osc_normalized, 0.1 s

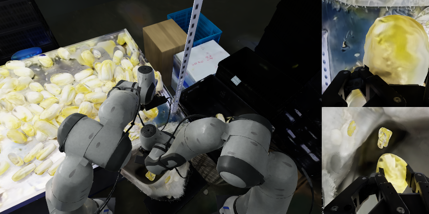R 287 72 30, 1 -1 -100, 28 96 0, 36. L 552 89 127, 0 0 -100, -45 89 0, 72. Camera -85 31 1121, 55 -1 -84, -2 -100 0

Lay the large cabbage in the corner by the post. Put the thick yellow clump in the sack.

[0.002, -0.003, -0.180, -0.002, -0.006, -0.065, 1.00, -0.003, -0.101, -0.070, 0.008, 0.003, -0.099, 0.27]
